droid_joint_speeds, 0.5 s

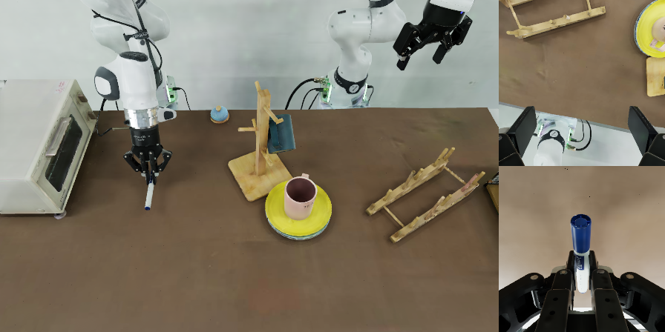R joints 10 -5 -5 -154 -48 177 -126, 500 -295 60, 49 -1 -87, 1 100 0, 14. L joints -3 -18 -2 -104 -1 85 -17, 437 361 403, 0 0 -100, 25 -97 0, 87. Camera 1066 -35 892, -59 2 -81, 3 100 1

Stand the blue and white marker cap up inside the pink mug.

[0.06, -0.01, -0.02, 0.01, 0.09, -0.03, -0.04, 1.00, 0.00, 0.00, 0.00, 0.00, 0.00, 0.00, 0.00, 0.01]
